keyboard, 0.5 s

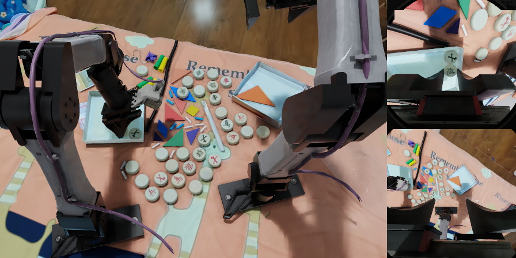R 156 397 449, -9 89 45, 98 -1 22, 87. L -196 687 339, 29 90 -33, 6 -36 -93, 36. Camera 716, 0 90 44, 100 0 0

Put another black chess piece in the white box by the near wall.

L> d1 r1 z12
